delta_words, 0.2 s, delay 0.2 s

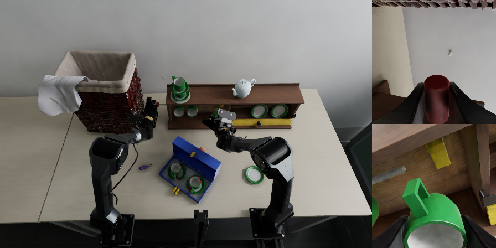R 122 879 611, -6 48 88, 92 36 -14, 51. L -181 847 678, 5 31 95, 1 -95 31, 23. Camera 998, -2 83 55, 100 3 0

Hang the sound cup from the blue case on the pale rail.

R right 4 up 7 away 33 tipaway 0 close 10 L left 12 ccw 2 close 10
